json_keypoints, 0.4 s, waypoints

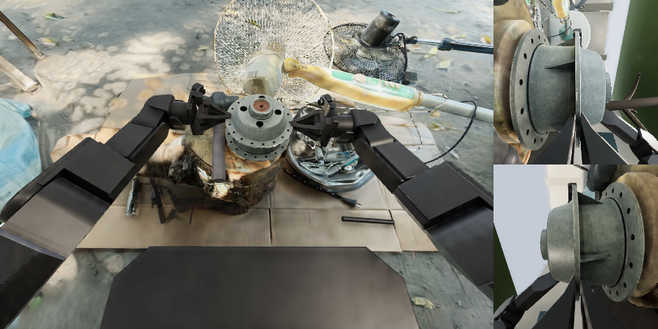R 587 -99 321, 5 100 -1, -1 -1 -100, 5. L 608 77 329, -5 -100 -5, 0 -5 100, 5. Base. Camera 219 23 759, 50 0 -87, 0 -100 0
{"right": {"points": [580.6, -218.5, 321.8, 587.2, -98.6, 333.4, 586.9, -98.7, 308.5]}, "left": {"points": [613.9, 196.6, 334.2, 607.9, 76.3, 340.8, 607.8, 77.5, 316.3]}, "base": [0.0, 0.0, 0.000]}

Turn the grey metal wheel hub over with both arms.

{"right": {"points": [588.3, -213.4, 318.1, 594.8, -93.8, 329.9, 594.8, -93.5, 309.9]}, "left": {"points": [622.8, 194.3, 333.4, 616.8, 74.1, 338.0, 616.9, 75.0, 318.0]}, "base": [-0.1, 0.0, 0.000]}
